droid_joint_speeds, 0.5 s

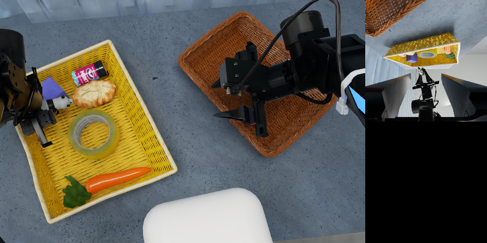R joints 0 114 80 -42 -51 -74, 408 -115 196, 14 78 -61, -98 18 0, 56. L joints -4 130 106 -53 -2 -106, 489 225 137, 19 4 -98, -96 -21 -20, 30. Camera 173 8 821, 32 -7 -95, -22 -97 0

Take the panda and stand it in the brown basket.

[0.00, 0.00, 0.00, 0.00, 0.00, 0.00, 0.34, -0.27, -0.06, -0.05, -0.02, -0.02, -0.12, 1.00]
